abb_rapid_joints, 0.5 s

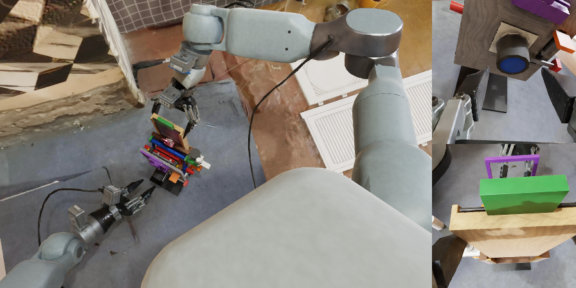R joints 6 51 -55 79 30 1 -73, 420 -25 342, -32 60 -73, 87 49 1, 95. L joints 15 -31 77 -84 -73 -18 31, 356 112 187, 25 -86 -45, -80 -44 40, 53. Camera 98 18 1202, 25 -15 -96, -52 -85 0
T_ROB_R: MoveAbsJ [5.6,51.0,-55.4,78.5,29.6,1.4,-72.5], vmax, fine, tool0;
T_ROB_R: g_MoveTo 95.0;
T_ROB_L: MoveAbsJ [15.3,-30.8,77.0,-83.5,-72.5,-17.7,31.4], vmax, fine, tool0;
T_ROB_L: g_MoveTo 52.7;

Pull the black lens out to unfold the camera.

T_ROB_R: MoveAbsJ [6.3,51.4,-57.8,77.6,30.5,3.0,-71.2], vmax, fine, tool0;
T_ROB_R: g_MoveTo 83.2;
T_ROB_L: g_MoveTo 52.8;
